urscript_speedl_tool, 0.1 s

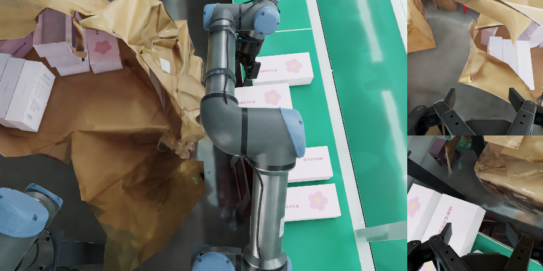R 60 1151 599, -29 79 -53, -44 39 81, 88. L -838 801 401, 2 87 49, 100 2 -7, 87. Camera 1228, -5 95 32, 100 6 0

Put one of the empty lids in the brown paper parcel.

speedl(in_tool([0.042, -0.053, 0.031, 0.52, 0.17, 0.93]), a=5) # right
rq_move(0) # right
speedl(in_tool([0.000, 0.000, 0.000, 0.00, 0.00, 0.00]), a=5) # left
rq_move(1) # left
